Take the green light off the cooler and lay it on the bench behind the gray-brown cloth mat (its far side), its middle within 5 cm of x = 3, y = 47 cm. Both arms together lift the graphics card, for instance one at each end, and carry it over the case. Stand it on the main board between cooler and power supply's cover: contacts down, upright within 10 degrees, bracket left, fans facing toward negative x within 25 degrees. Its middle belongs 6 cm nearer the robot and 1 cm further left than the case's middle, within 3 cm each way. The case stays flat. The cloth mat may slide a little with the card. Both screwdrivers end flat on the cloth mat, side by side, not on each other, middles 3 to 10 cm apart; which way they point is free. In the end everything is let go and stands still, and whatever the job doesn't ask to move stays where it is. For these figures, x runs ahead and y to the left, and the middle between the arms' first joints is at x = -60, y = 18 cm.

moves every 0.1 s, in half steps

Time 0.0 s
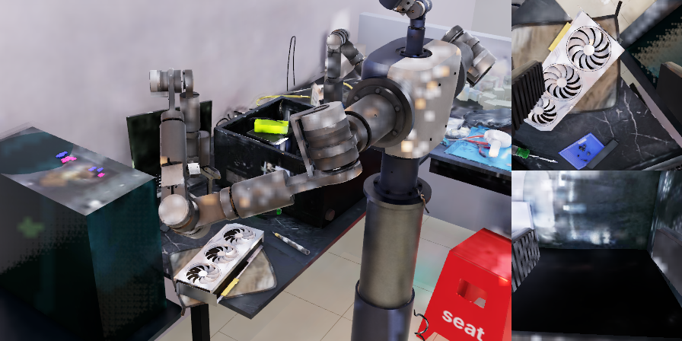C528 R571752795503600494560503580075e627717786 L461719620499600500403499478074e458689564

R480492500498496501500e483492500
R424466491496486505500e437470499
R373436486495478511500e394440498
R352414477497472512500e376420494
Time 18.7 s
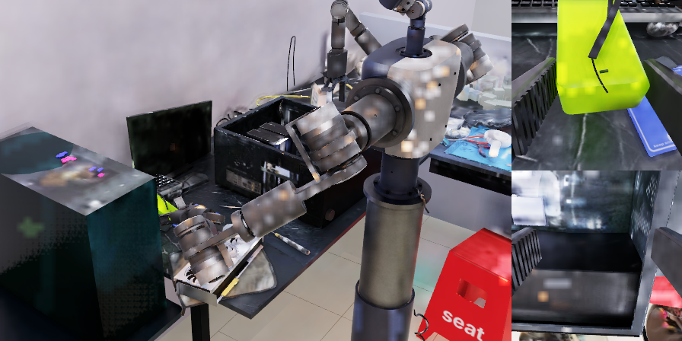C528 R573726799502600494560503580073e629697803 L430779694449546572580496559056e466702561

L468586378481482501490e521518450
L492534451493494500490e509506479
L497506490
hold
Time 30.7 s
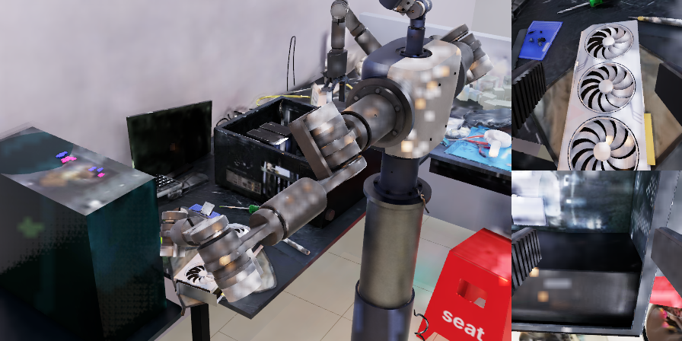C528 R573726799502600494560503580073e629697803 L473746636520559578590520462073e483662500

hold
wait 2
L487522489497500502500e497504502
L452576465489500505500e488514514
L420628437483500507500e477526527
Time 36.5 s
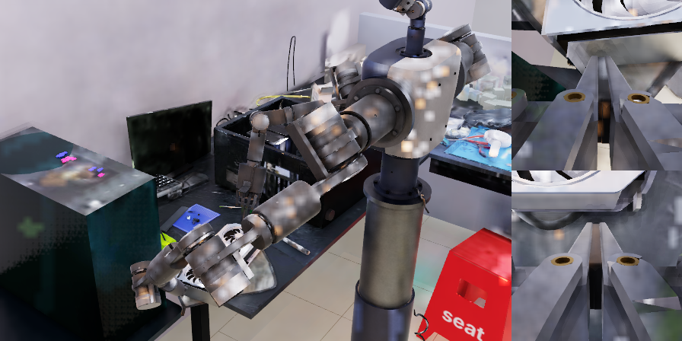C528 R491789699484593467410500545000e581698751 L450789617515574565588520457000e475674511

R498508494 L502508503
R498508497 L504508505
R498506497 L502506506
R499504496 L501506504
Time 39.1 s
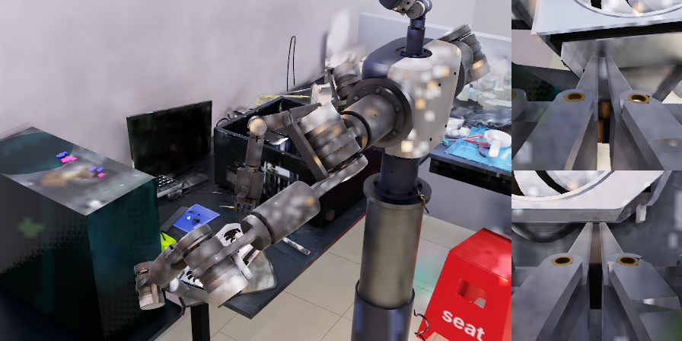C528 R490792697485594468411500545000e579697747 L450791619514575565588520457000e475675513

R499490496 L505490506500502497500
R504480495501502502500 L506480505499502496500
R507472492 L504472505498502494500
R510464493498502501500 L504460505497504492500
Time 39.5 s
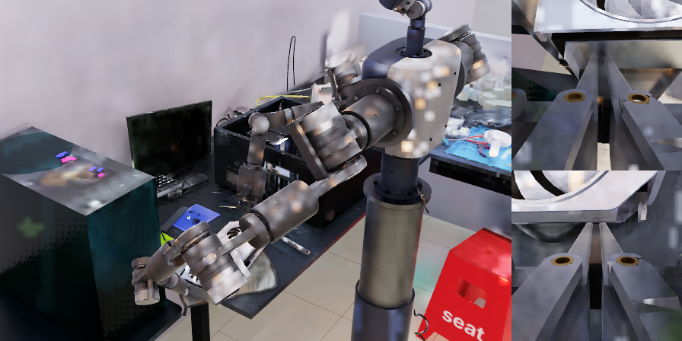C528 R492789696484594469411500546000e581698750 L452788618519576563588515456000e474673513

R511456492498504501500 L504454505497506492500
R514454492498504501500 L500450507498506494500
R514452492500504503500 L502450506497506492500
R514452492501504502500 L502450506497506492500
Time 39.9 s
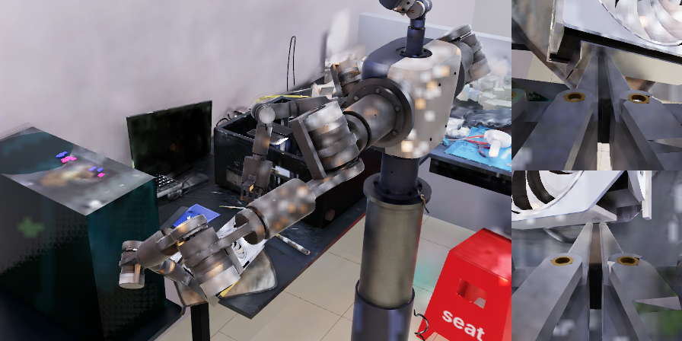C528 R496780695483594470413500549000e583697756 L454779618527576559587507452000e472669513

R515454489500504500500 L500450507497506492500
R510456490498504501500 L502454506498504494500
R511460492500504503500 L501460509496504495500
R509466491 L503466508496504495500
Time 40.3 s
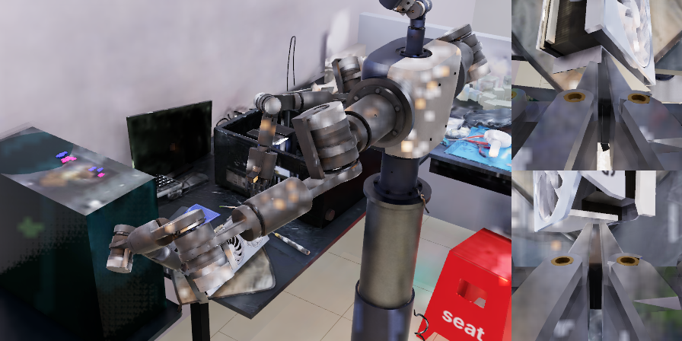C528 R499772694482594470415500552000e583696759 L454772618532577556586501449000e471667514

R507474492498502501500 L500470507500504497500
R501484494 L502482506
R499492496 L500492507
R499494496 L501496504
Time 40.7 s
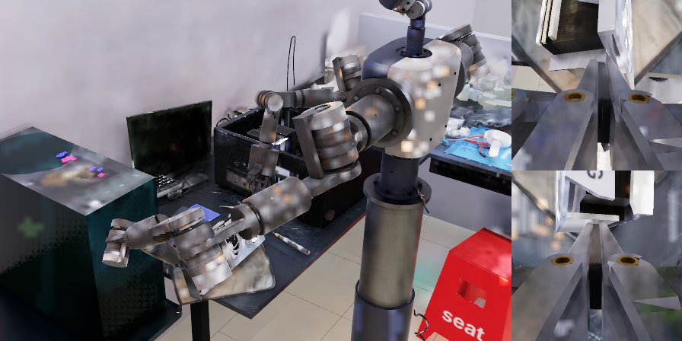C528 R500769693482594470415500553000e584696761 L454768619534576555585500448000e470666515

R498496497 L501496504
R496496495 L502496506
R496496495 L502496503
R498496494 L502496503
R498496497 L502496503
R498498497 L504498505
R498500497 L501502504
R496502495 L502502503
R498502494 L504502505
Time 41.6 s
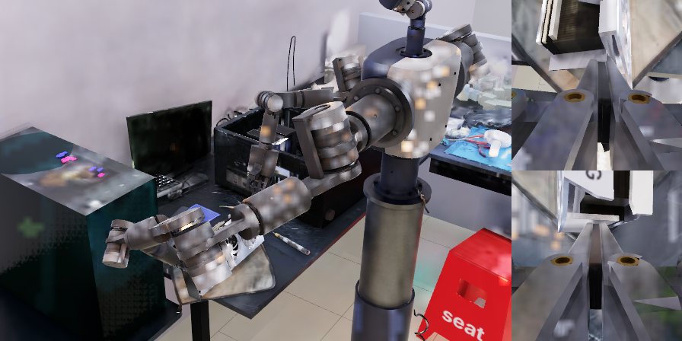C528 R500770693482594470415500553000e584696760 L454769619534576555585500448000e470666515

R499500496 L502502503
R498500497 L502502503
R498502497 L502502503
R499502496 L504502505
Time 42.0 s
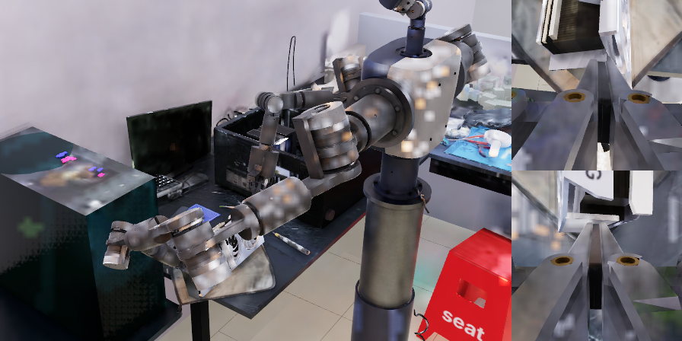C528 R500771693482594470415500553000e584696760 L454770618534576555585500448000e470667515

R499502496 L502502506
R500500500 L500500500
R500500500 L500500500
R500500500 L500500500
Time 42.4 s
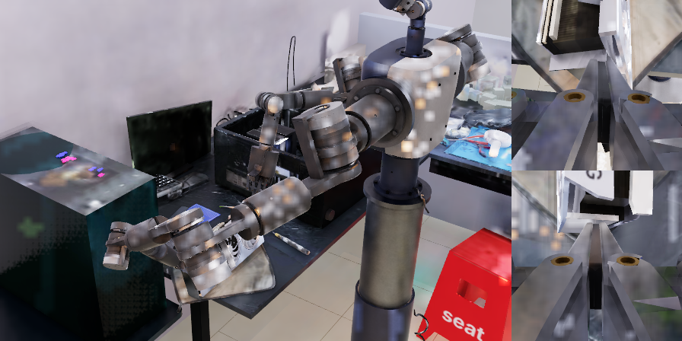C528 R499771693481593470415500553000e584697761 L454770619534576555585500448000e470667515

R501498502 L499498498
hold
hold
hold
R503500500500500500540 L500500497500500500540
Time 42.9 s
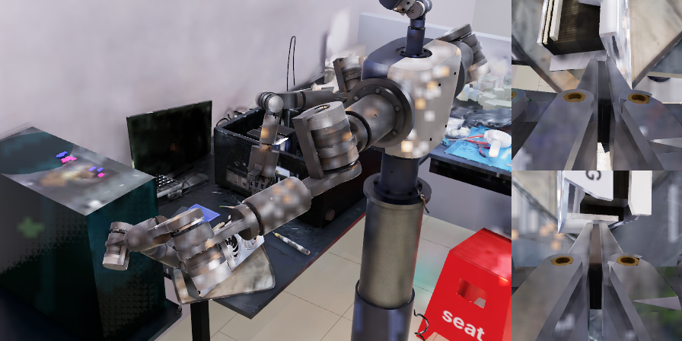C528 R500770693481593470415500553004e585697761 L454770619534576556585500448003e470667515

R507500502500500500540 L501500492500500500540
R507500502500500500540 L501500492500500500540
R507500502500500500540 L501500494500500500540
R507500502502500499534 L501500494500500500535
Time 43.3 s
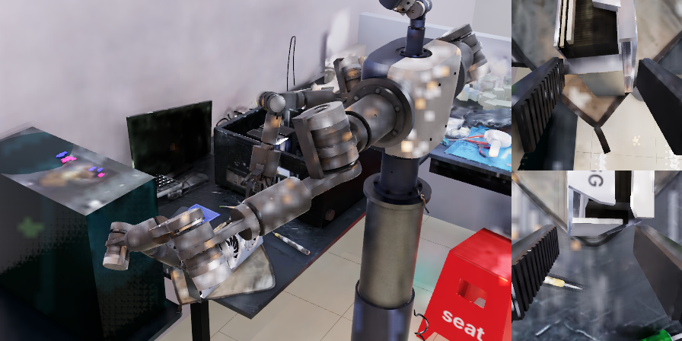C528 R501770692481593469415500552053e585697761 L454769619534576556585500447052e470667515

R506500501502500499522 L501500494500500500523
R504500502500500500508 L501500494498500501509
R504500502 L501500494
R507502502 L501500494
